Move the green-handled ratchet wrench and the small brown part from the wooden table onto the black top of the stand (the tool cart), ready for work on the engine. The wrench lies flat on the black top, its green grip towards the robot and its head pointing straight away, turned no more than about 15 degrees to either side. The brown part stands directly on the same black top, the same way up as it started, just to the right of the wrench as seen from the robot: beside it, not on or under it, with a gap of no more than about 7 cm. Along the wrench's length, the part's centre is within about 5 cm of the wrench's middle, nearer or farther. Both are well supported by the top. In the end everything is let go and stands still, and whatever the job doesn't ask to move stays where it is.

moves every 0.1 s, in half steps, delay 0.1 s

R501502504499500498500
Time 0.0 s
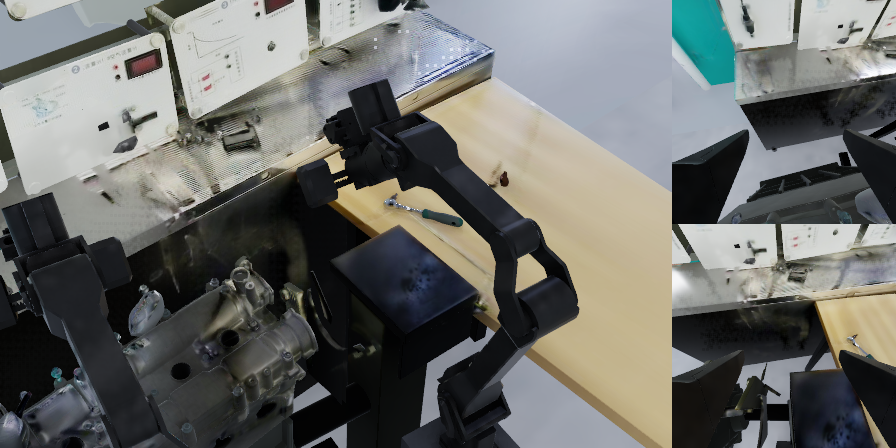C542 R498700501457565562583502555087 L405699441460564566586501551086

R503506518498496494500
R506514538496494486500
R509522556495490481500
R516534572493486475500
R526544586491482474500
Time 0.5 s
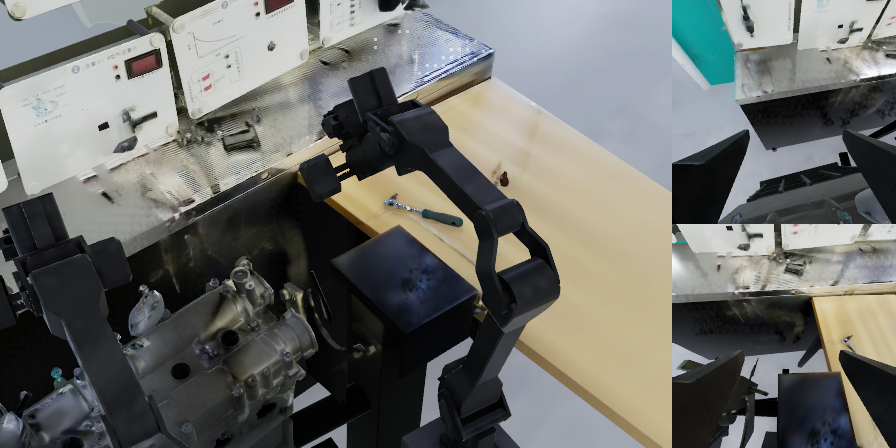C542 R500704510461572558580496559087 L405699441460564566586501551086

R537556596489480474500
R548568601487478477500
R561578601486478479500
R570588597483476482500
R579594590484476486500
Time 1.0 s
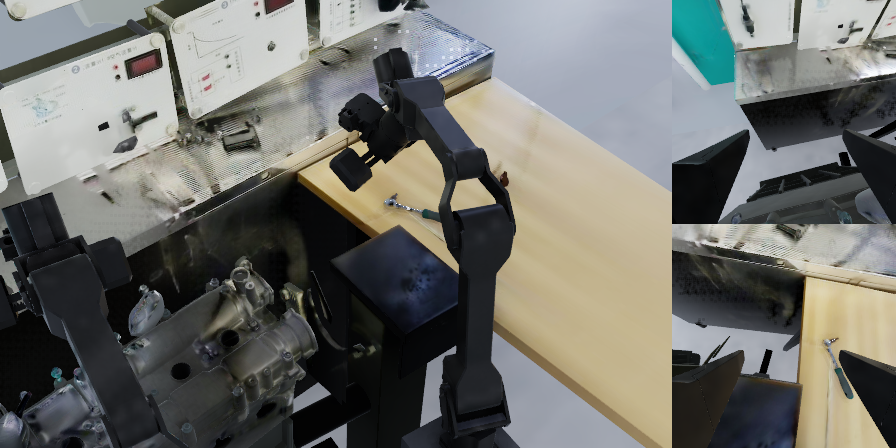C542 R510719531467584544568489573087 L405699441460564566586501551086

R586598580485476492500
R587598567488476495500
R585592553489478499500
R577584539492482500500
R564570528494486502500
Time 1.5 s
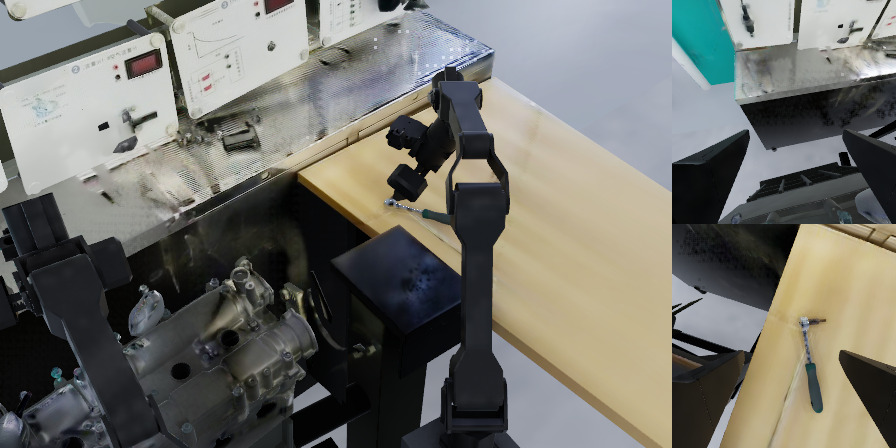C542 R531743550465590526551495586087 L405699441460564566586501551086

R548552518496490501500
R527528509499494502500
R511508503
hold
hold
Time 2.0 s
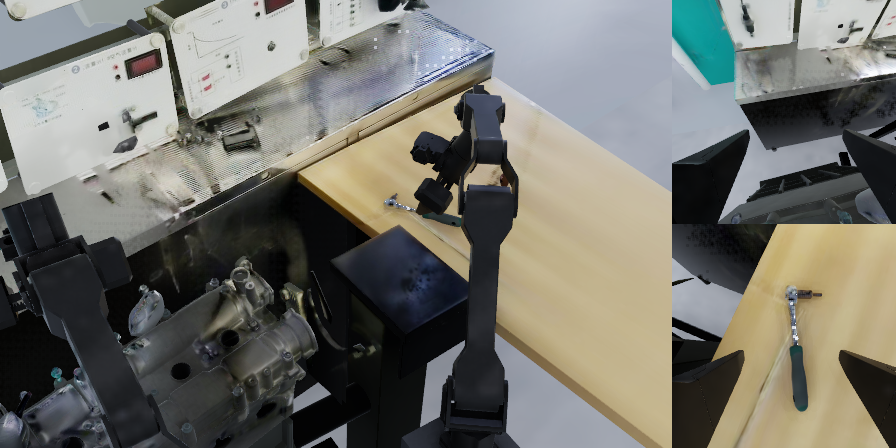C542 R542755554462590520545499590087 L405699441460564566586501551086

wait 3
R502512506500498500488
R505522509500498500488
R505526509
R506528509499498498483
R502530508500496500481
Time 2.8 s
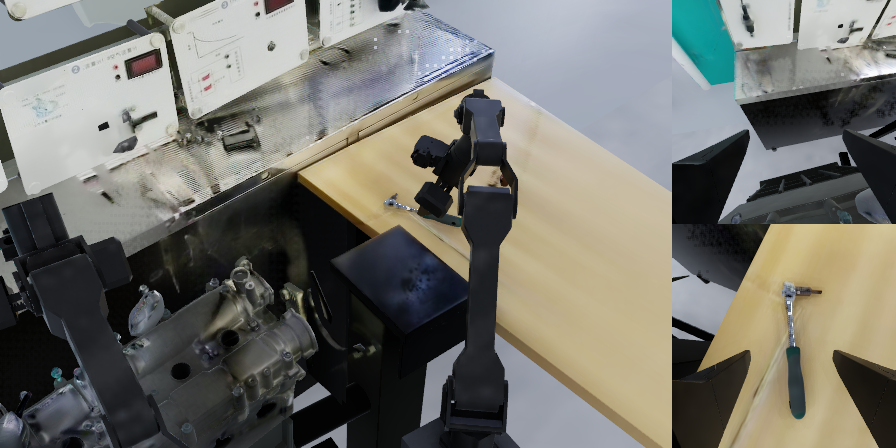C542 R542759555461590520544499590067 L405699441460564566586501551086

R502524506
R501524504500500500493
R499526502500500500487
R500522500
R500516500
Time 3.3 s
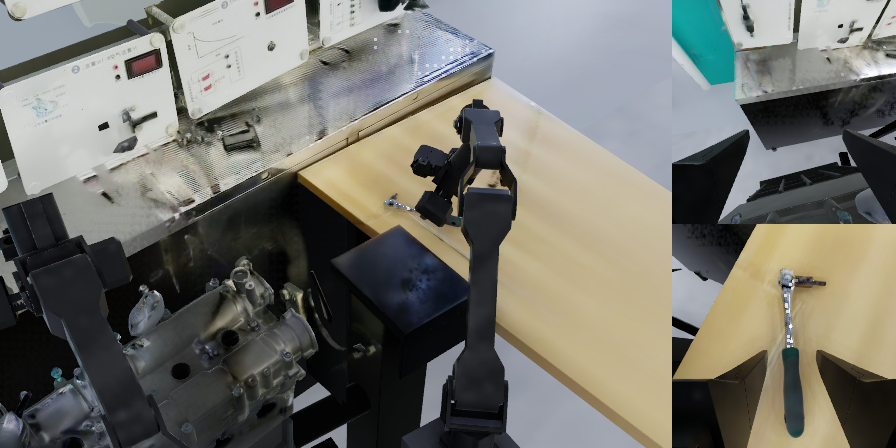C542 R543765556461590520542499591045 L405699441460564566586501551086

R500508500500500500460
R498502501500500500460
R500502500499500498472
R500500500500500500487
R500500500500500500487
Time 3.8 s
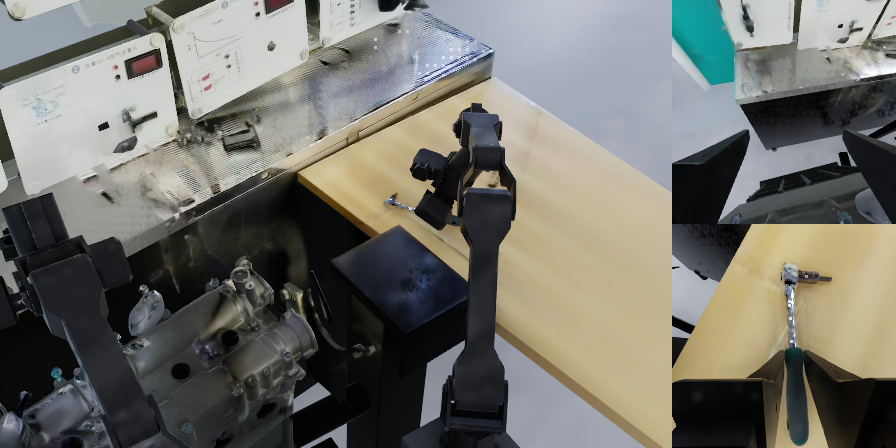C542 R542766557461590519542499591014 L405699441460564566586501551086

R500500500500500500487
R501488498
R499476498
R499472498
R499474498
R499472496
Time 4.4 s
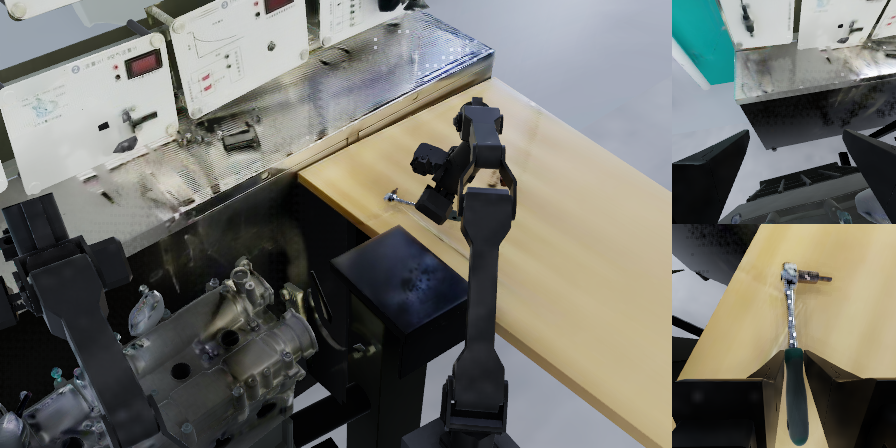C542 R542762556461590519542499591014 L405699441460564566586501551086

R498470492
R498468492
R497476497
R496478493
R495478489
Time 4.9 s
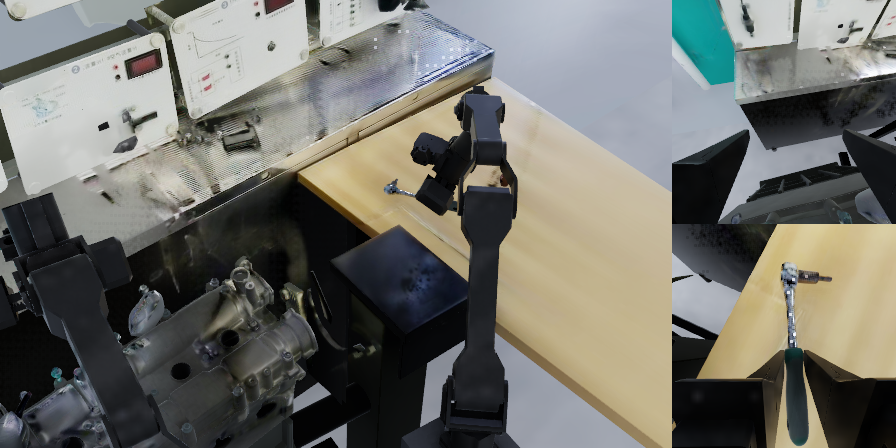C542 R542756555461590519542499591014 L405699441460564566586501551086

R494472487
R495472489
R497480490
R499492496
hold
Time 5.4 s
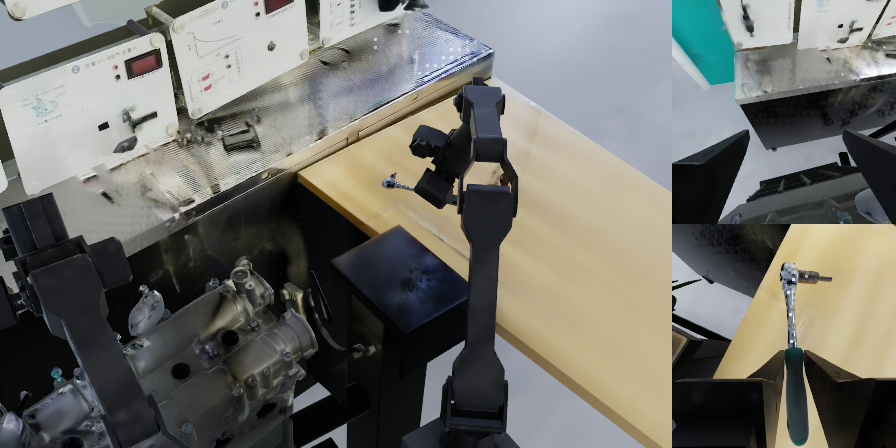C542 R541750553461590519542499591014 L405699441460564566586501551086

hold
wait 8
R497496497
R491490490499504498490
R480482481499506498490
R466474468499508498490
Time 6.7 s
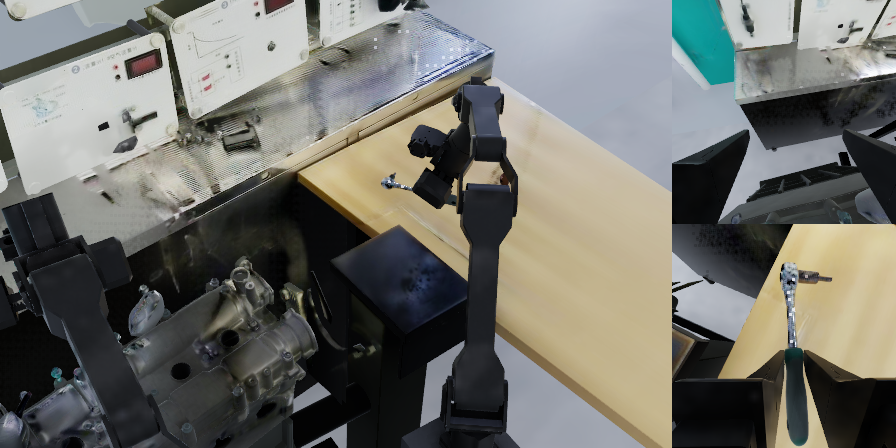C542 R540749551462590519543499590014 L405699441460564566586501551086

R461470455498512499490
R456466444497514497490
R454468432499516496490
R453472420499516498490
R455478411499518498490
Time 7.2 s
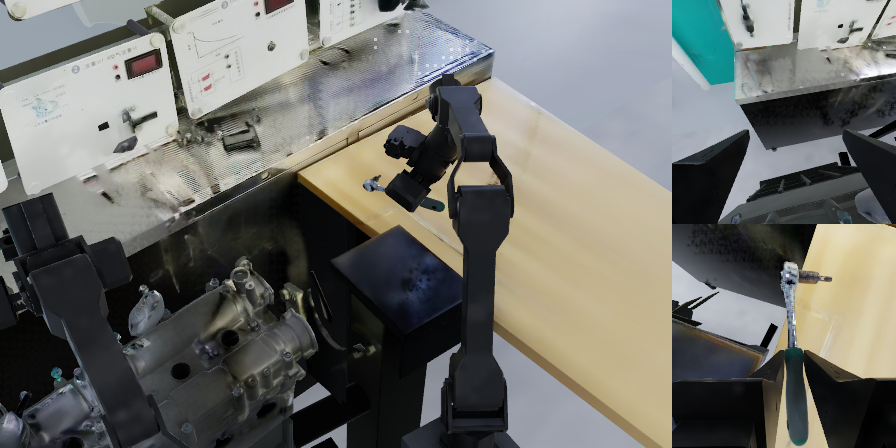C542 R529741537467592522553499585014 L405699441460564566586501551086

R461484405499520498490
R469494401502520499490
R475502401502520501490
R480508406502518501490
R486514412502518501490
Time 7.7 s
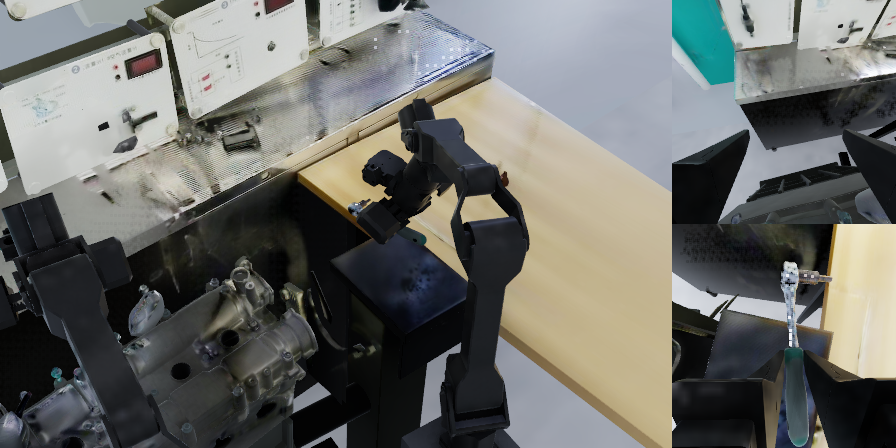C542 R521738513472592528566498575014 L405699441460564566586501551086

R491518422502516501490
R496520431503514503490
R499520444503512503490
R500516461502508501490
R500510477
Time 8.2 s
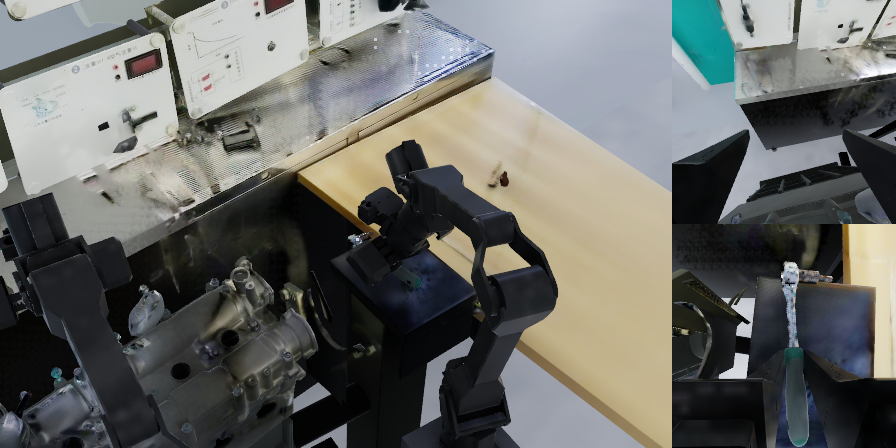C542 R520743495475591533575497566014 L405699441460564566586501551086

R499504490
hold
hold
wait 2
R505506503501502502490
R509516504
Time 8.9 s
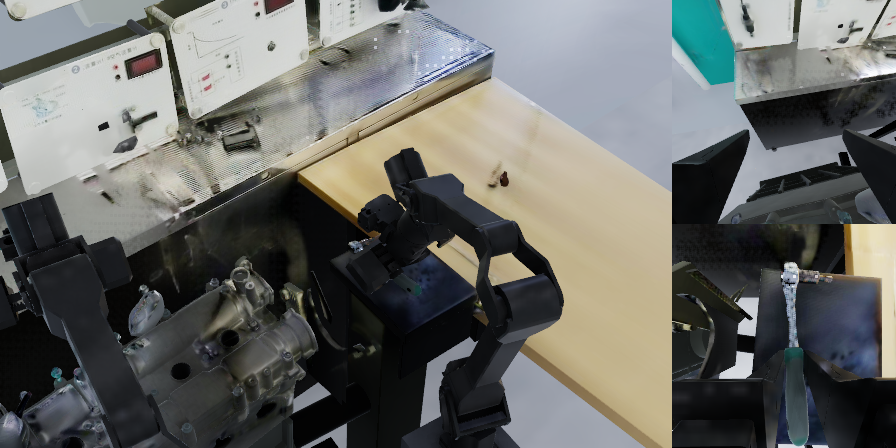C542 R520743493475591534576497565014 L405699441460564566586501551086

R511520501
R506518500
R504516499
R502514499
R502510499
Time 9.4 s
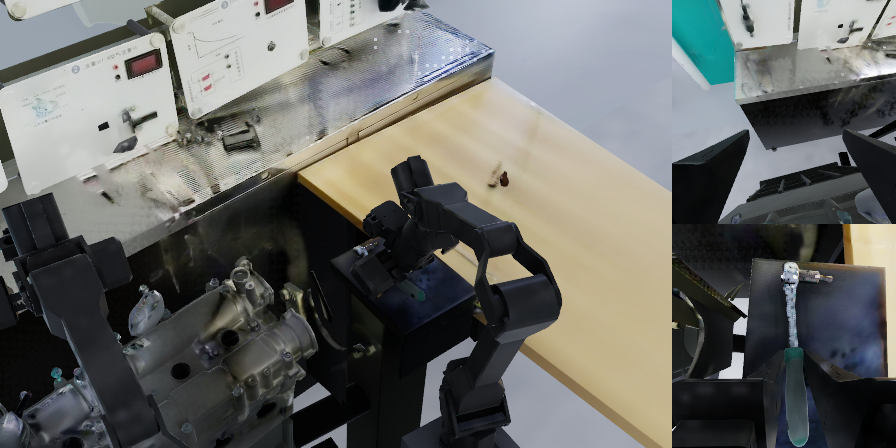C542 R522747494475591534577497564014 L405699441460564566586501551086

R500506500
R501506498498500499521
R501504498500500500521
R500500500500500500520
hold
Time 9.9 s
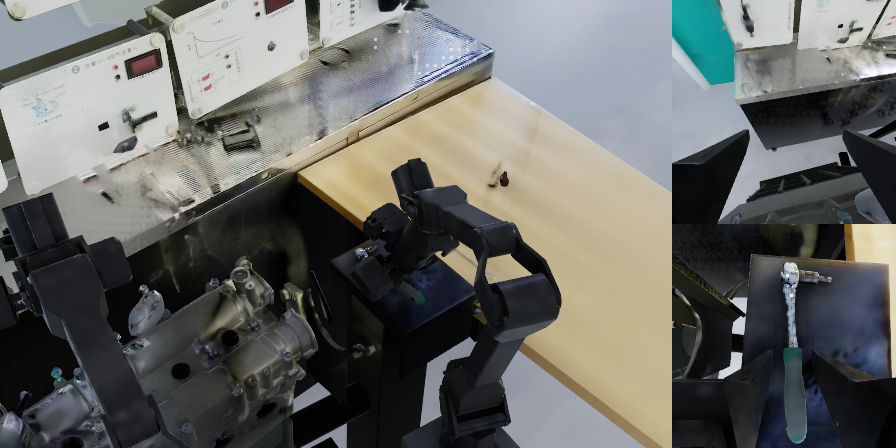C542 R522748494475591534577497564035 L405699441460564566586501551086

hold
hold
R500490500
R500478500
R501468502
